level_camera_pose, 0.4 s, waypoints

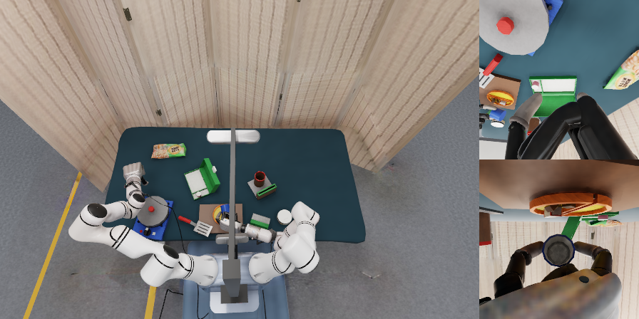R -54 1318 443, -23 34 91, -97 -1 -24, 42, tips 14 91 127, 5 128 152, -8 78 94, -25 81 77, -43 76 77. L -443 1175 561, 42 89 17, -39 0 92, 45, tips 22 90 124, 45 128 144, 34 76 79, 51 74 70, 61 80 51. Camera 1396, 1 87 49, 100 -1 0
R487829361477534591403499476042t500500500i500500500m500500500r500500500l500500500 L389794390542589517461500592045t500500500i500500500m500500500r500500500l500500500

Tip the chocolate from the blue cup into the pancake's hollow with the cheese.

R487827362479545587403500476020 L389794390542589517462501592050t499501498i500499500
